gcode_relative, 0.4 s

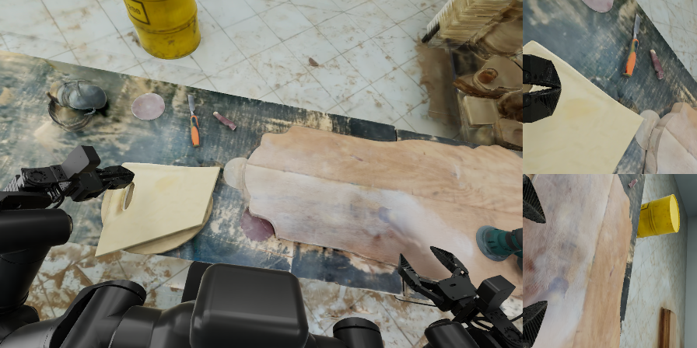R 268 -449 192, 77 30 -56, 36 -93 -1, 95. L 339 379 143, 48 -35 -80, -72 -67 -14, 0. Camera 141 25 869, 36 -4 -93, 15 -98 10

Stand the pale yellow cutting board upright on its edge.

T2 G91 G1 X16.1 Y-14.8 Z-9.1 A3.9 B2.7 C-5.1 S0.0
